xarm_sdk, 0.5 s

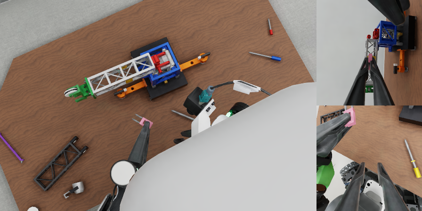R 190 -23 133, 39 51 -77, 33 -85 -40, 19. L 224 28 141, 74 -67 -9, -16 -5 -99, 4. Camera 151 45 817, 15 -8 -99, -45 -89 0
right.set_servo_cartesian([189.6, -23.2, 132.7, -152.3, -30.0, 6.7])
right.set_gripper_position(390)
left.set_servo_cartesian([223.8, 28.1, 141.1, -95.2, -8.1, -131.6])
left.set_gripper_position(86)

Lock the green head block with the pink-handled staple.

right.set_servo_cartesian([196.8, -24.2, 135.9, -151.4, -39.0, 8.1])
right.set_gripper_position(385)
left.set_servo_cartesian([241.6, 39.4, 158.7, -92.6, -20.4, -125.0])
left.set_gripper_position(0)
